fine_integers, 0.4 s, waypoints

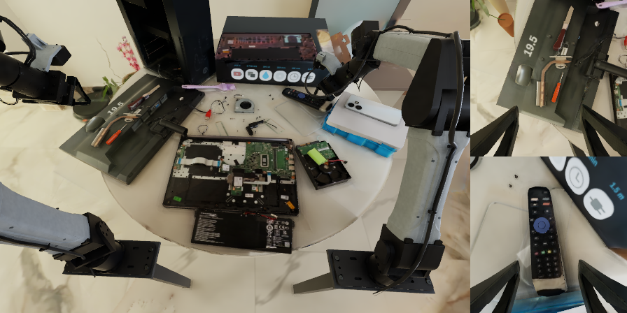R 538 -256 73, 39 36 -85, 78 -62 9, 69. L 323 433 209, 49 -4 -87, -8 -100 0, 71. Camera -77 -2 556, 57 5 -82, 5 -100 -3
53761,-25646,7293,-25814,-12760,-7861,6926,32264,43332,20930,30164,-1193,7935,7078

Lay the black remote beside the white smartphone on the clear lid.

54400,-24681,6198,-25906,-12653,-8177,7017,32288,43331,20935,30156,-1225,7926,7048
